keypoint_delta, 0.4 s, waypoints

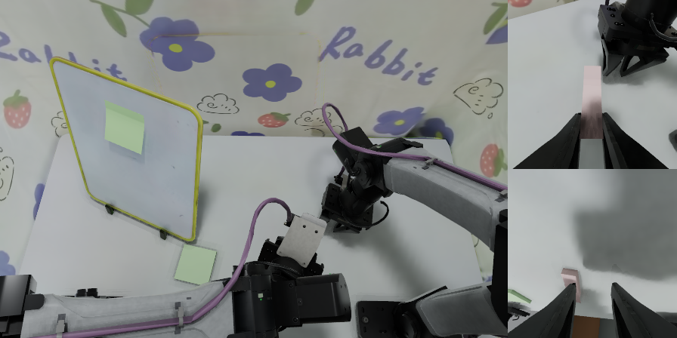R 162 671 140, -29 92 -26, 90 17 -40, 33. L 78 584 82, 32 76 56, 90 -6 -43, 19. Camera 710, -1 93 38, 100 1 0

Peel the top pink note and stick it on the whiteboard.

R542443537490496502498501499 L437456536536476492552479500
